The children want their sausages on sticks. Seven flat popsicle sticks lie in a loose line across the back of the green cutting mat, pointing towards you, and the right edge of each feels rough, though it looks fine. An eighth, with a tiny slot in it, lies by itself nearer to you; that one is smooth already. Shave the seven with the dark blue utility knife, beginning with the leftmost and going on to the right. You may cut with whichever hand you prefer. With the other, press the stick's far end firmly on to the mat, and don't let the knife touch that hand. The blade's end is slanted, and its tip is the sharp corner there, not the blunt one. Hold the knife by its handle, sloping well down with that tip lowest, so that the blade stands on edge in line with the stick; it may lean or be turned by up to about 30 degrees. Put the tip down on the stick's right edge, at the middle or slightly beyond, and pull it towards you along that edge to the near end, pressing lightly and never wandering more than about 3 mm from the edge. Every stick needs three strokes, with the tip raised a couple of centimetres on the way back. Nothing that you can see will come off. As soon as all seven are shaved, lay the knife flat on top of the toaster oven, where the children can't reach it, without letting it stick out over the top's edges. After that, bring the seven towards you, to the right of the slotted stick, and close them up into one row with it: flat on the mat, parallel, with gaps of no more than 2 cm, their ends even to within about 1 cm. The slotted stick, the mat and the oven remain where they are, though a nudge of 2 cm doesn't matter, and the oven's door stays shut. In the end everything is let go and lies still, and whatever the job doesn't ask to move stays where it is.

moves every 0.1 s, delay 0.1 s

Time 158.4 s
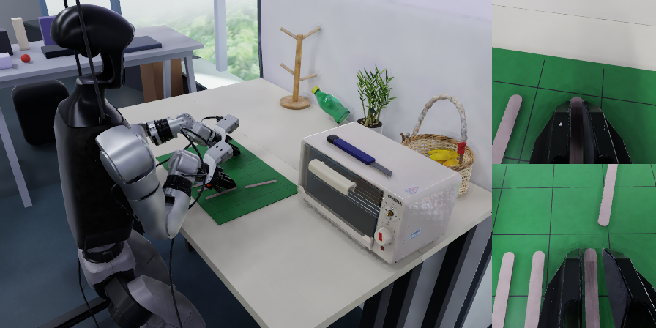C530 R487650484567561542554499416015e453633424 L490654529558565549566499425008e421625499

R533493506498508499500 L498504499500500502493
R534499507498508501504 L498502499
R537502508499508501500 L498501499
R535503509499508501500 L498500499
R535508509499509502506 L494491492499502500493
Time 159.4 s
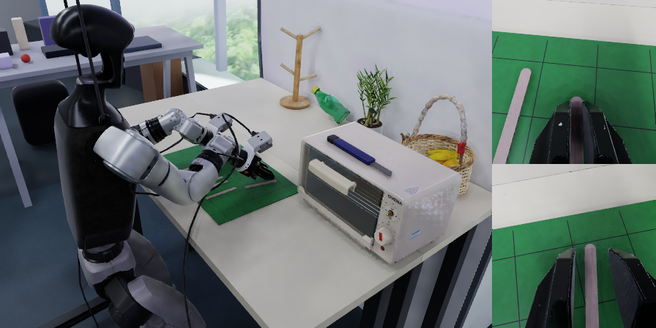C530 R513650492573562527536497407024e464622439 L483650523556568547562502422007e417627498

R503498500 L490486475500505496493
R502499500 L488490476500504496493
L488492475499504497493
L494491483499503496493
L496494486499503497493
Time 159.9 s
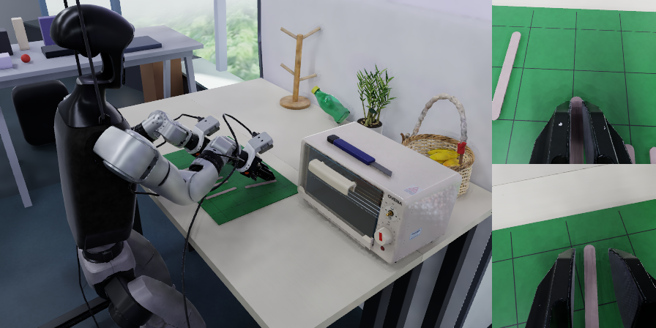C530 R514650492574562527536498407024e464622439 L476648513560567544558502418007e411631493

L495497488499502497493
L496499487499503497493
L498498486499503497493
L499497489499502497493
L499497491499502497493
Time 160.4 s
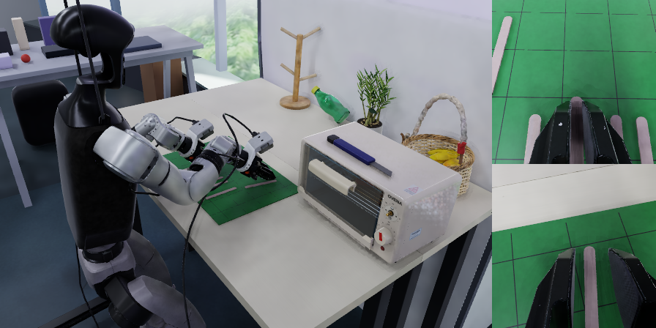C530 R514650492574562527536498407024e464622439 L473648509562567542555501417007e407633491

L499498491
L499498490499502498493
L499497493
L501497495
L502497496
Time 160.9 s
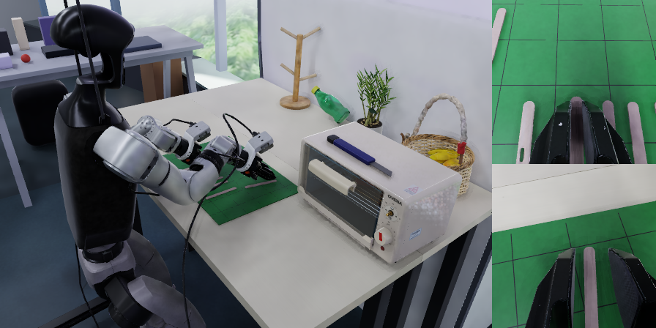C530 R514650492574562527536498407024e464622439 L471649506562567541554501416007e405633489

L502497497
L502497497
L503497497
L502498498
L502499499
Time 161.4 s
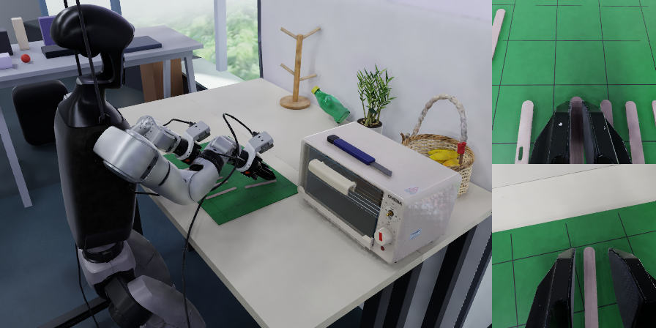C530 R514650492574562527536498407024e464622439 L471648506563566541554501416007e405633489

hold
hold
hold
hold
Re513495494
Re525488489
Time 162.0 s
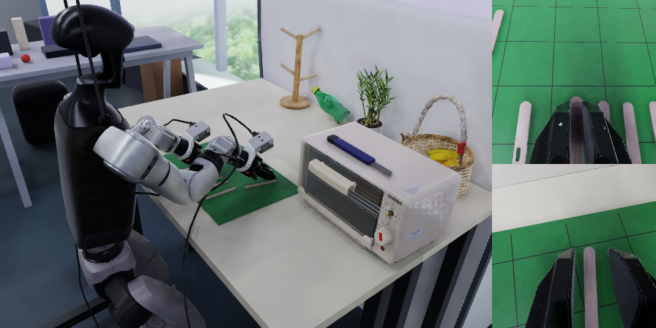C530 R514649492575561527536497407024e465622439 L472648505564566540554500416007e405633489

R496503501
R491507503500499504500
R497504498
R507500493499503500500
R508500492499503499500
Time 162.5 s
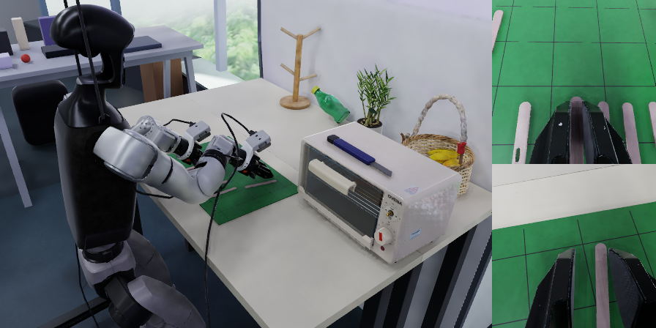C530 R513650493573562528538498407024e470620437 L472648505564566540554500416007e405633489

R505499496
R503498498
R502498499
hold
hold
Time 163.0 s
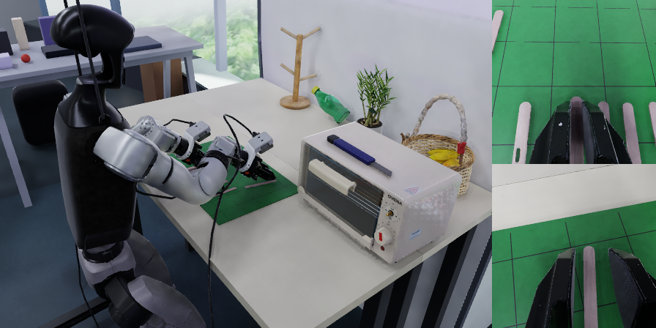C530 R514650492574562527536497407024e471619436 L472648505564566540554500416007e405633489

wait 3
R500507501500500500496 L501508500
R501513501 L502517500
R501516500500501500494 L500518501
R501515499 L500513501
R500511499 L500506500501500499514
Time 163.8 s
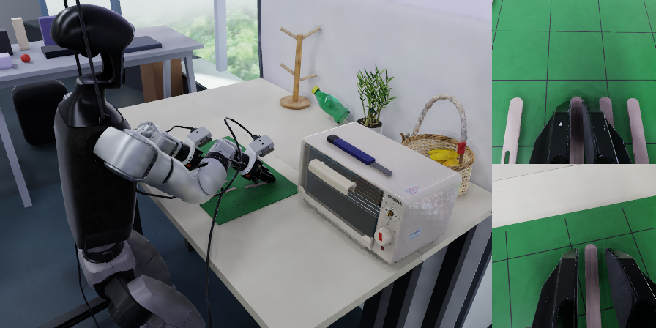C530 R514653492574562527535498406018e470619436 L472653505564566539553499415007e403633490

R500508499 L499503501501500500507
R499506499 L499500501
R498506498 L499498501
R498506498498499501483 L499491501
R498506498498499501483 L499485501
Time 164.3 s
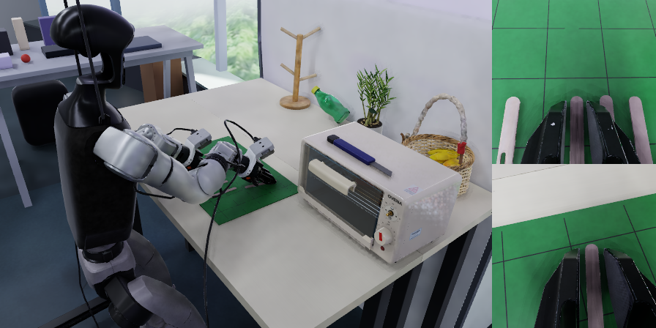C530 R515654492575561527534499406013e470620437 L472653505564566540553500415014e403633490

R498505498498499501493 L504483513
R498504498498499501493 L508485527
R498504498498499501493 L506491527
R499501498 L506497529498500501500
R499499499 L508499533
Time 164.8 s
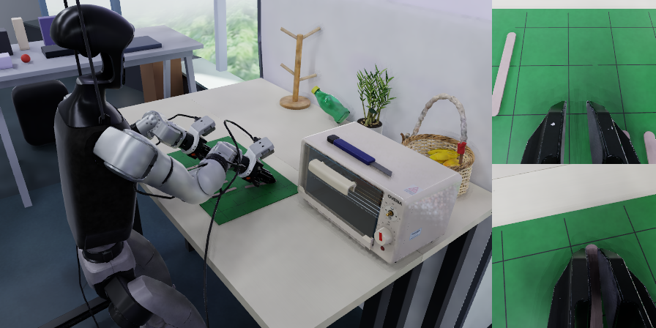C530 R515654492575561527535498406008e470620437 L475647513564565540552501415014e407630495

R499499499 L508499532499500500500
R490490497500498501493 L509500533499500499506
R480480496500496500493 L509500537500500499506
R479477499502495500493 L508500535
R474478500503495499493 L509505533500499500505
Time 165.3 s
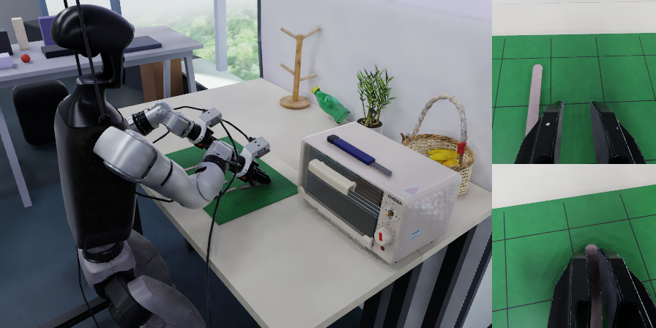C530 R511652491573562528539495408008e469622434 L479647526565566537550500414019e409624504

R468483497502494500493 L510508536500500500500
R472487496502496500493 L508506533
R471488498502495499493 L502504521
R472493497502495499493 L500500509
R470494498502495500493 L500496505
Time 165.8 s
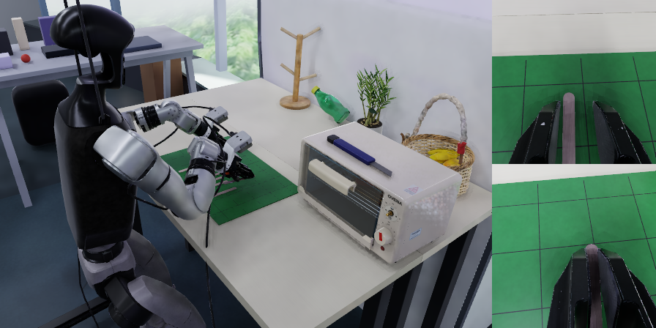C530 R499648489571562534546496411008e466626430 L482651536565567536549499413024e412620508

R480494500502497500493e486509499 L500495505
R484496500502498500493e485508500 L500495505
R488497499502498499493 L500495505
R491497498502499498493 L500496504
R490497499 L500496503
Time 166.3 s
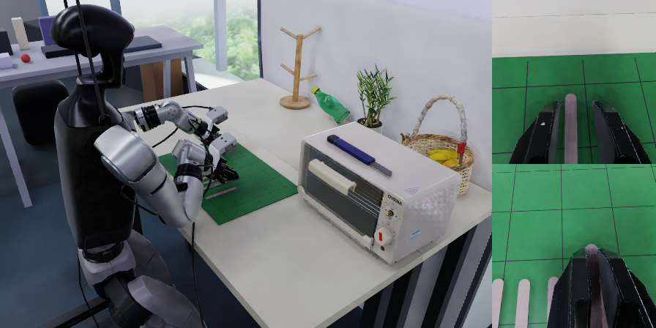C530 R489648488568563538551497414008e461630428 L482651536565567536550499413024e412619508

R491498499502499499493 L501497502
R492498500e486506499 L501498501
R492498500502499499493e484506500
R494498499
R497496499
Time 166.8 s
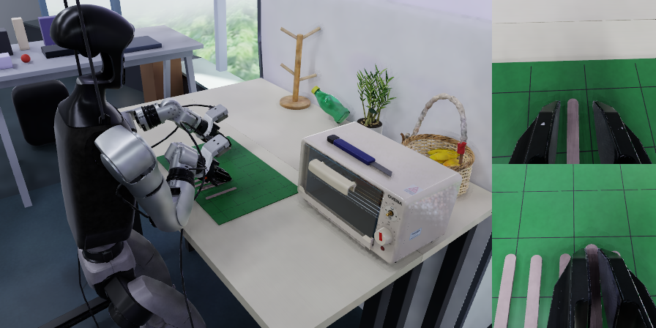C530 R485649487567563540554497416008e456632428 L483650537565566537550499413024e412619508

R497496500
R498496501
R498496501
R499497501
R499496501
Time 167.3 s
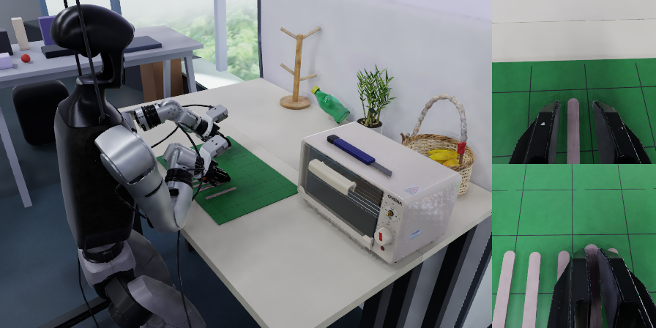C530 R484649487567562540554497416008e455632427 L483650537565566537550499413024e412619508

R500497501
hold
hold
hold
hold
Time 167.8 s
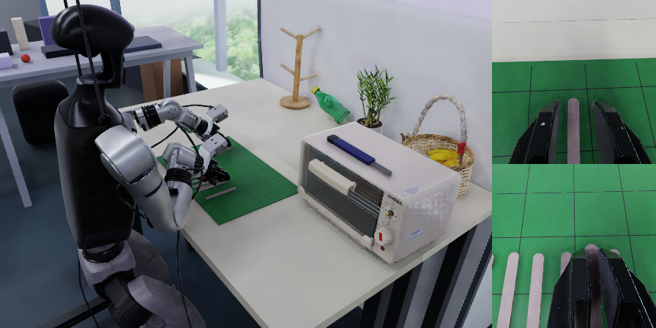C530 R484648487567562541553498415008e455632427 L483650537565566537550499413024e412619508

R500508500 L500507500500500500496
R501516501 L499513501
R501518500 L500515500500500500495
R502514499 L500515497
R501508499499499500514 L501510497
R501505499499499500507e493502499 L501507497
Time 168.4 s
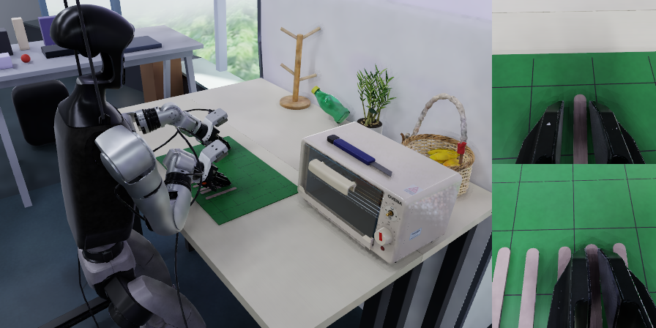C530 R484653487568561541553498415009e455633426 L482653538565566538551500414018e412620507

R500502499e492502501 L501505497
R501498499 L500505496
R502491499 L500505496499501501482
R501486500 L500505496499501501482
R501480499501493499500 L498505497499500501493
